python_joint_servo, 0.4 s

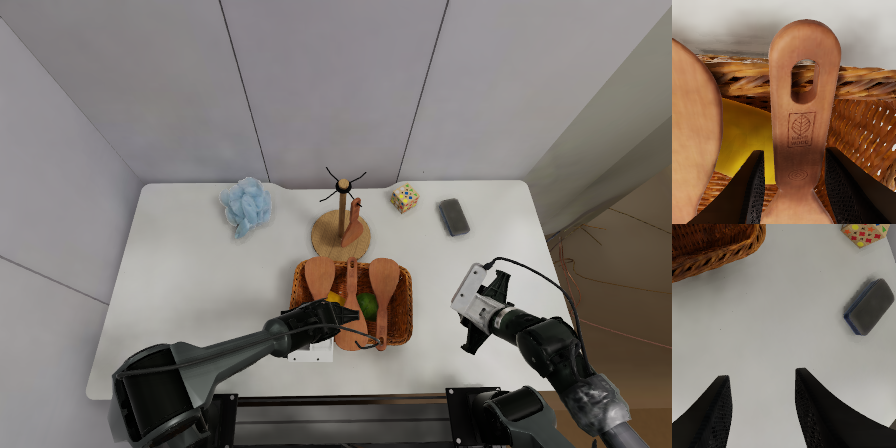R joints 14 49 -30 -3 44 -47, 202 -248 200, 50 14 -86, 80 -45 39, 35. L joints -62 95 -55 19 46 109, 204 55 103, 27 1 -96, 2 100 1, 35. Camera 20 33 915, 46 -2 -89, -3 -100 1
right.servo_j([0.251, 0.853, -0.521, -0.048, 0.776, -0.824])
right.gripper.move(0.035)
left.servo_j([-1.082, 1.660, -0.960, 0.323, 0.801, 1.907])
left.gripper.move(0.035)

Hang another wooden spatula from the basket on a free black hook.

right.gripper.move(0.034)
left.servo_j([-1.079, 1.660, -0.956, 0.323, 0.795, 1.907])
left.gripper.move(0.030)
